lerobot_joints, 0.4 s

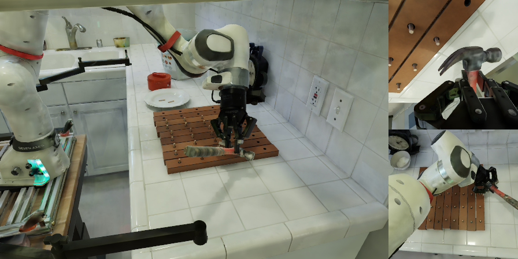R joints 6 24 -21 -107 -34 123 147, 576 -260 88, -17 -57 -80, 69 -65 32, 24. Camera 344 -796 500, 19 83 -52, 97 -23 0
{"j1.pos": 6.2, "j2.pos": 24.4, "j3.pos": -20.6, "j4.pos": -107.2, "j5.pos": -34.5, "j6.pos": 122.7, "j7.pos": 146.6, "grip.pos": 27}

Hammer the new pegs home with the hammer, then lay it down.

{"j1.pos": -0.8, "j2.pos": 23.1, "j3.pos": -21.8, "j4.pos": -108.1, "j5.pos": -24.7, "j6.pos": 130.5, "j7.pos": 147.9, "grip.pos": 0}
